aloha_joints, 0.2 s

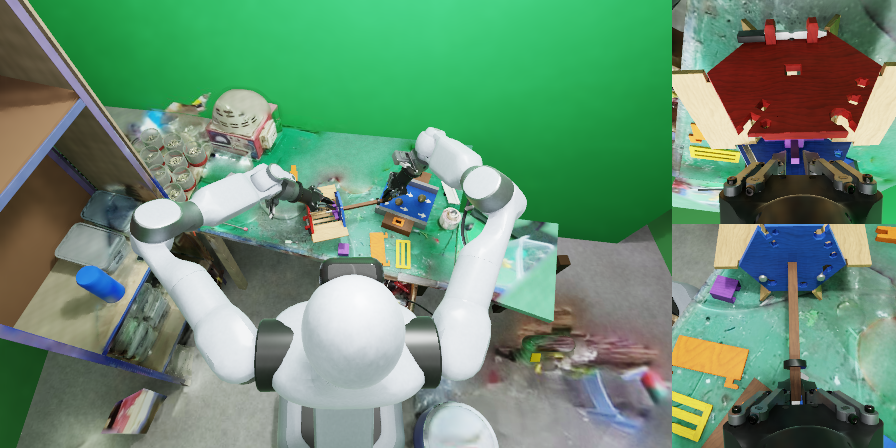R joints 41 67 -114 53 64 11 -66, 591 -169 98, -9 40 -91, 98 21 0, 12. L joints -32 -49 87 -83 112 -12 -36, 551 14 126, 14 -68 -72, 98 20 0, 19. Camera -128 30 1247, 48 -2 -88, -2 -100 1
[-0.552, -0.862, 1.516, -1.442, 1.947, -0.211, -0.621, 0.21, 0.716, 1.165, -1.985, 0.929, 1.119, 0.193, -1.155, 0.13]

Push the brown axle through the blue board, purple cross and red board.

[-0.597, -0.801, 1.518, -1.489, 1.953, -0.229, -0.642, 0.22, 0.716, 1.165, -1.985, 0.929, 1.119, 0.193, -1.155, 0.00]
